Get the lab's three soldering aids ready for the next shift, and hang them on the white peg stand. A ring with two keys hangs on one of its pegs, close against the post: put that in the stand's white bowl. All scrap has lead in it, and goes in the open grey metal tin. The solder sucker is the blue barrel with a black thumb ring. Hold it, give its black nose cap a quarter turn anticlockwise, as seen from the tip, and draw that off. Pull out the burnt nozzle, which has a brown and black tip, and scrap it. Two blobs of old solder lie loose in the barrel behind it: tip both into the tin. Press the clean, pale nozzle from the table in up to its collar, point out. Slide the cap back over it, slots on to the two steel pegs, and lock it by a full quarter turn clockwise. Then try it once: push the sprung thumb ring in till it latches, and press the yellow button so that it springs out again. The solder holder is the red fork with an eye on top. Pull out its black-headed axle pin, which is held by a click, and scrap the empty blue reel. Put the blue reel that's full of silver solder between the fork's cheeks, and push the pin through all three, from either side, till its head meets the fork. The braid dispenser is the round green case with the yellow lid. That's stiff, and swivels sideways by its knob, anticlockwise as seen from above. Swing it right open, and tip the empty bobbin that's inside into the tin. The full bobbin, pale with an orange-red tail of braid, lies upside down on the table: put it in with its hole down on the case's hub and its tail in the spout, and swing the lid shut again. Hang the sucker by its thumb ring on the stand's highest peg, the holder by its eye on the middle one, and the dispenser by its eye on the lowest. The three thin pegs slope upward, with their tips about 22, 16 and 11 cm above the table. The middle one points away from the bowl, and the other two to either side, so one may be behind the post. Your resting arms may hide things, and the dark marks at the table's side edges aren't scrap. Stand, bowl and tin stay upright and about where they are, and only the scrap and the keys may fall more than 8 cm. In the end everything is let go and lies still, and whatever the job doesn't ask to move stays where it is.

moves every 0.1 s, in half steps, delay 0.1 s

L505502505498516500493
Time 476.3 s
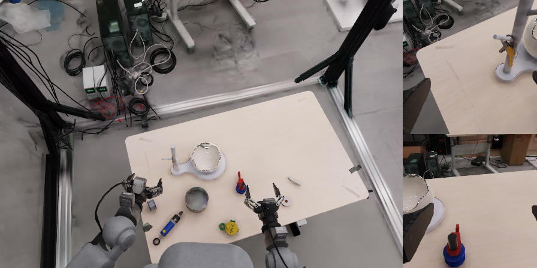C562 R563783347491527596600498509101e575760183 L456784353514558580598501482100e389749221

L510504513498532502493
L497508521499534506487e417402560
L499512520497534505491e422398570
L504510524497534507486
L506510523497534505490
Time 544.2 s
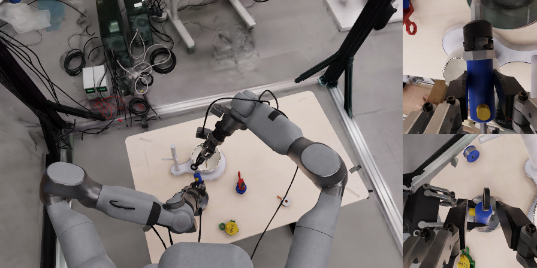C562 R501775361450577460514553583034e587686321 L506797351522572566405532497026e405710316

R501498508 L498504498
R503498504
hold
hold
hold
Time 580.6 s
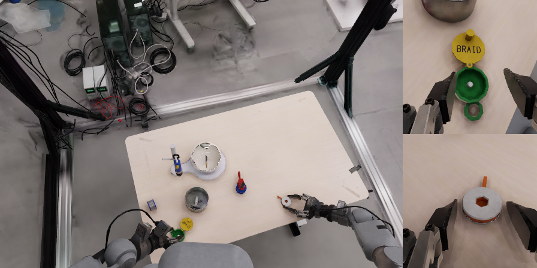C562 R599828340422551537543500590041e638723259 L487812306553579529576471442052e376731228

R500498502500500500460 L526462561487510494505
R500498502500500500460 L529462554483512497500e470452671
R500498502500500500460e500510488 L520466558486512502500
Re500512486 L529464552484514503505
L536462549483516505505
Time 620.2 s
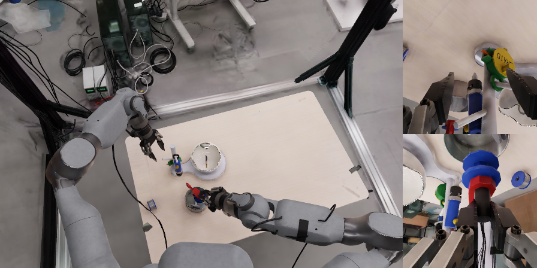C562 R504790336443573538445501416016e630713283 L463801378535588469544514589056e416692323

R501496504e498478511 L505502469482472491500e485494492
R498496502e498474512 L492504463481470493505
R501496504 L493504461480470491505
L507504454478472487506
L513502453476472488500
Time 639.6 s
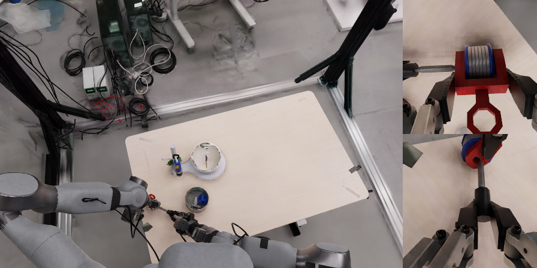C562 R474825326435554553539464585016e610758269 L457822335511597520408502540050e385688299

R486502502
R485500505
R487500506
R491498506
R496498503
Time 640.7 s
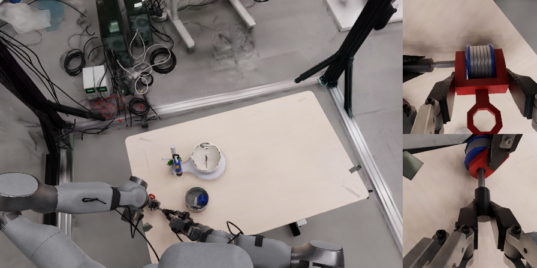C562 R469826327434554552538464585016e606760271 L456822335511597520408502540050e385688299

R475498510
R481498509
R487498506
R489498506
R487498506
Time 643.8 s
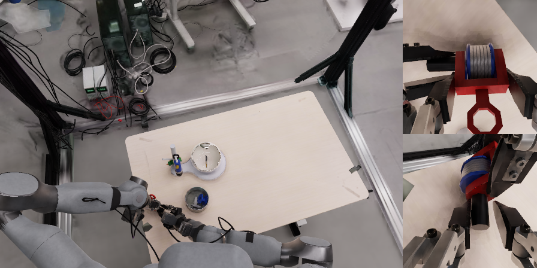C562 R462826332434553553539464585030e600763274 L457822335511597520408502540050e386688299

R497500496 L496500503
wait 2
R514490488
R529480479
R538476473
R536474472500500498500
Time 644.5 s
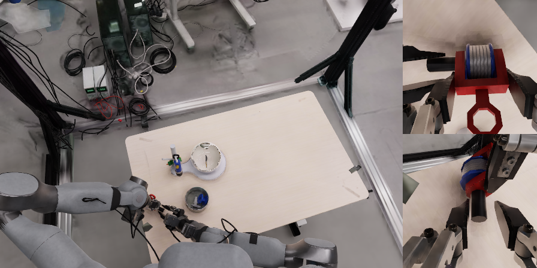C562 R466822328433552553539464585030e605760272 L457822335511597520408502540050e385688299

R543464481499500496518
R551454492500500498518
R545456501500500500513
R551446502502500500519 L498480511500504502490
R563434500502500500516 L495458521500510502490
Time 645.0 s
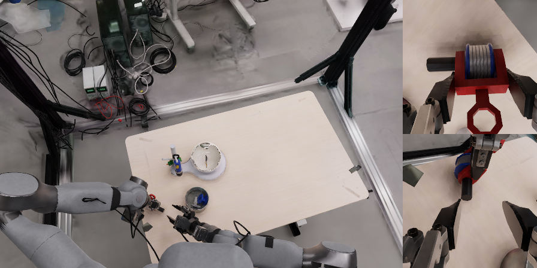C562 R477814325434554553538464585050e615753269 L456822335511597520409502541050e385687299

R563434502500500500523 L500456536500518500490
R555440499500500500515 L505464544500524500490
R545450501502500500510 L501472542500522502490
R545452501502500500506 L503474542500522502490e528458522
R551448500 L503474544498524500490e535450527
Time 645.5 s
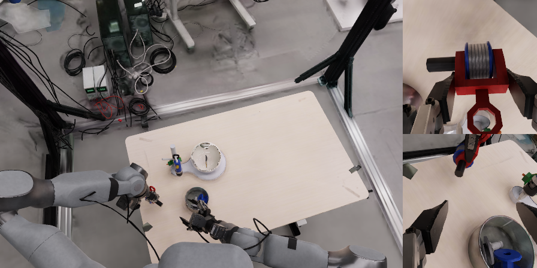C562 R492799325434554552538464585076e628739263 L458813342514598515419503558050e387680300

R549452500 L497476543498522502490
R525472502 L496472549498526502490
R507490503 L502468550498532502490e547448529
L502464562500532502490e562438532
L498462563498534502490
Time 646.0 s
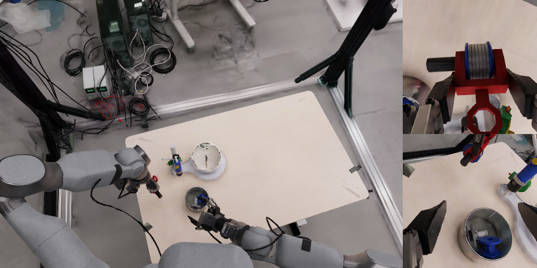C562 R498793325434554553538463585078e634732260 L459807351517598508436505576050e396671305

L495478541500518502490
L496480539500514502490e550460518
L503480532498522500490e563454524
L495472545503522504490
L490484528500510502490
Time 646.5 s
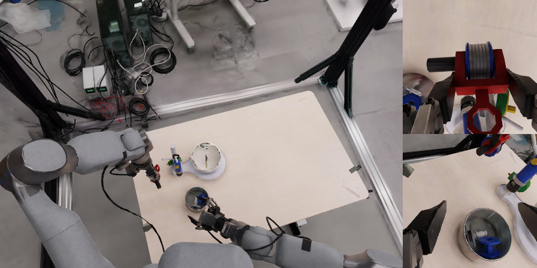C562 R498793325434554553538463585078e634732260 L460801361518598502456506589050e409660312

L497488521500508500490
L502488522500510500490e538480512
L502488522500510502490e543478513
L495486521501508504490
L497488519500508500490
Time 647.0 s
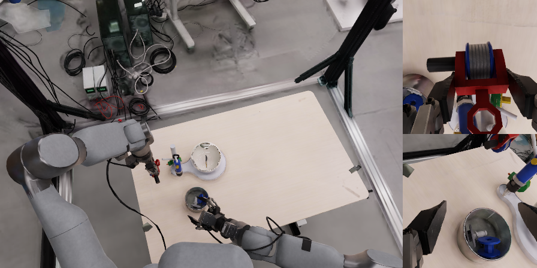C562 R498793325434554553538463585078e634732260 L460799364518598500462507592050e415657314

L501488520500508500490
L499488520500508500490
L500492514
L497498509e512492502
Re501494508 Le512494502
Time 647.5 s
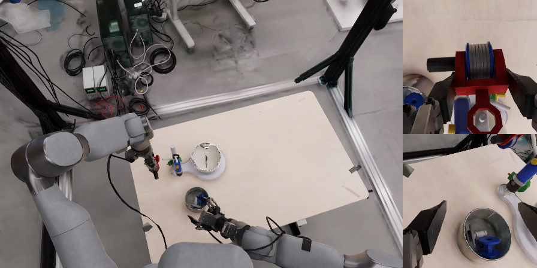C562 R498793325434554553538463585078e634732260 L460798367518598498468508594050e418657315

Re501494508
L501494504
L501494504
L501496504
hold
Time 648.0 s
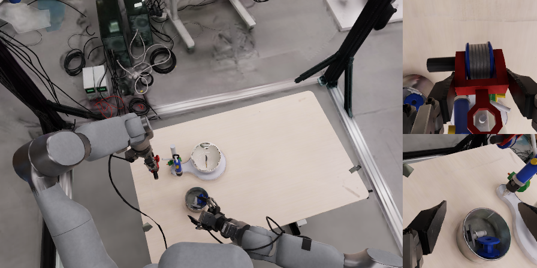C562 R498793325434554553538463585078e634731261 L460797367518598498468508594050e419656315

hold
hold
hold
L508510501
L512520502500502502490
L510518500
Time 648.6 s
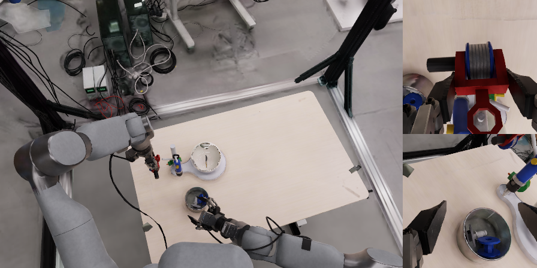C562 R498793325434554553538463585078e634731261 L461798368518598498468507595050e420656315

L510514500
L511512504
L514512502
L512510502
L509508503
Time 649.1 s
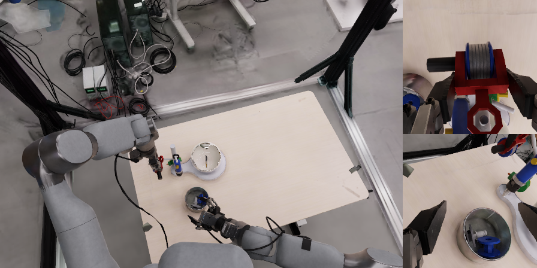C562 R498793325434554553538463585078e634731261 L464801369517599498469507595050e422659318

L509510503
L511510502
L510508500
L504506501
hold
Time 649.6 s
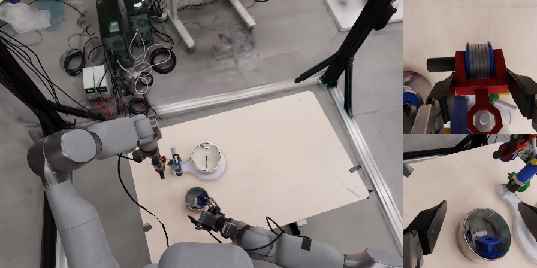C562 R498793325434554553538463585078e634731261 L466802369517599498469507595050e423660319

hold
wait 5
L507504503503500495490
L513508504504500489490
L516510499504502487490
L514512500504502487490
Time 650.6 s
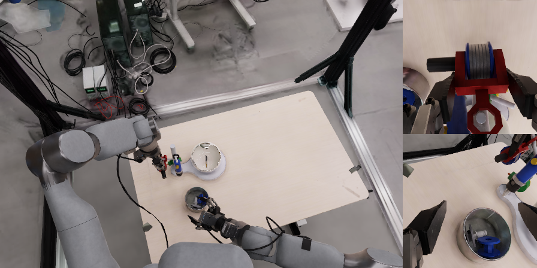C562 R498793325434554553538463585078e634731261 L468804371521598501469506595050e422662319

L518510501504500487490
L516510501504500487490
L518510499504502485490
L514510500504500487490
L508508499503500493490
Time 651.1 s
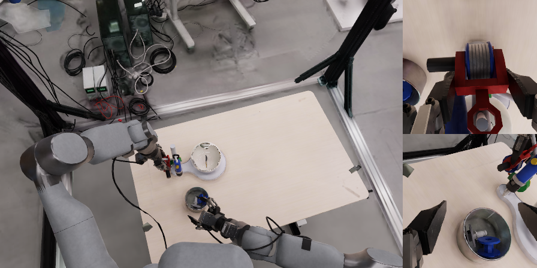C562 R498793325434554553538463585078e634731261 L472806372533594505470505595050e417665318

L506502497
L504500497500500498522
L502500498500500498522
L502500498500500498519
L501500496498500500506
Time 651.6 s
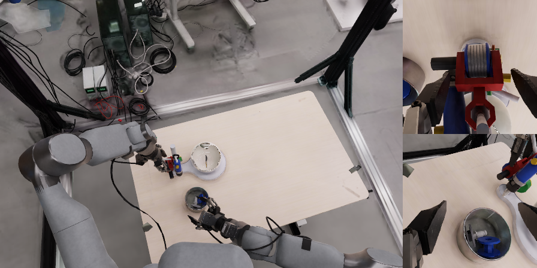C562 R498793325434554553538463585078e634731261 L473806372534594506471505595067e416666318

hold
hold
hold
L492482499
L486462498
L480450501
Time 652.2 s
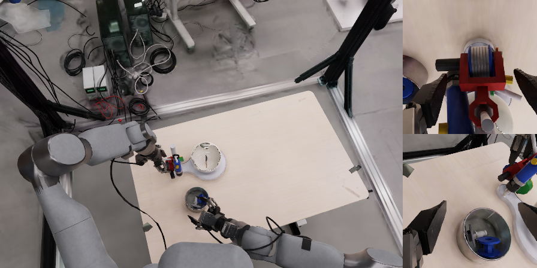C562 R498793325434554553538463585078e634731261 L472804371535594505471506595070e415665317

L480450499
L486440498502500500510
L492426501502500500510
L498450502500500500507
L498482502
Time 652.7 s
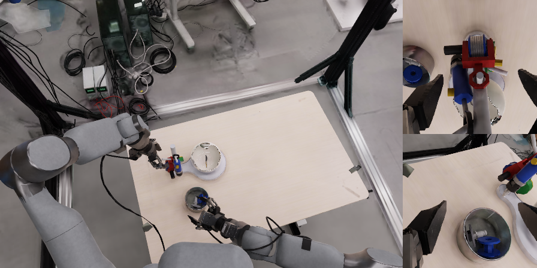C562 R498793325434554553538463585078e634731261 L469790371535594505471506595078e412656311

hold
hold
hold
hold
hold
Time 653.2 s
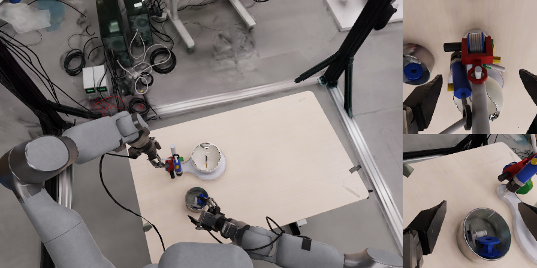C562 R498793325434554553538463585078e634731261 L469789371535594505471506595079e412655310

hold
hold
hold
hold
hold
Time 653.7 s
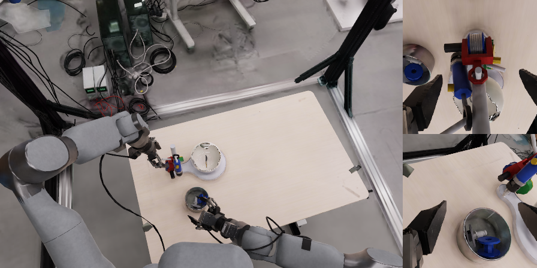C562 R498793325434554553538463585078e634731261 L469789371535594505471506595079e412655310

hold
hold
hold
hold
hold
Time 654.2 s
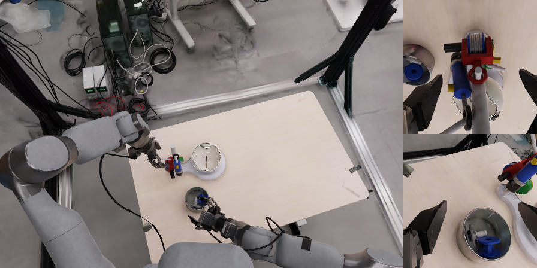C562 R498793325434554553538463585078e634731261 L469789371535594505471506595079e412655310

done
